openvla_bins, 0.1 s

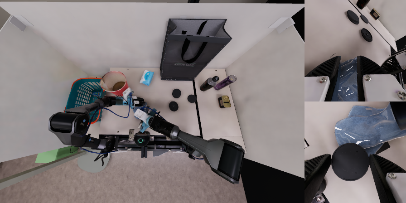R -53 123 625, -32 9 94, 52 -81 25, 73. L -70 1 658, 90 3 43, 35 53 -77, 28. Camera 690, 0 -28 -96

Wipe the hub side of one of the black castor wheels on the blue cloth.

129 123 129 128 128 128 149 128 128 128 128 128 128 69
